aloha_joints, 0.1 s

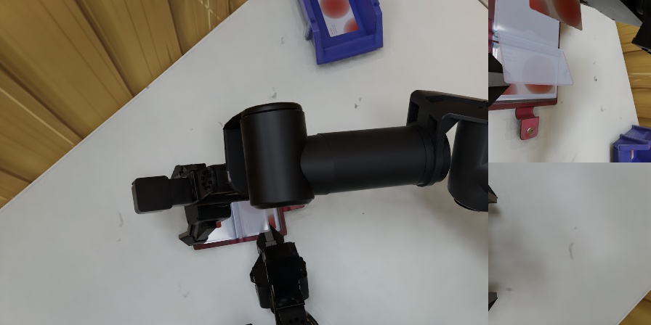R joints -32 -24 53 -105 -31 73 8, 404 -1 39, 24 40 -89, 85 -53 -1, 84. L joints -17 28 -80 -110 46 20 53, 276 -78 22, 68 -39 -62, -50 -87 0, 0. Camera 248 1 983, 15 -14 -98, -67 -74 0
[-0.292, 0.491, -1.395, -1.912, 0.802, 0.344, 0.919, 0.00, -0.564, -0.412, 0.920, -1.826, -0.537, 1.283, 0.131, 0.79]

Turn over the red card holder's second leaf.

[-0.282, 0.477, -1.378, -1.932, 0.817, 0.353, 0.972, 0.00, -0.630, -0.434, 0.891, -1.834, -0.561, 1.322, 0.177, 0.67]
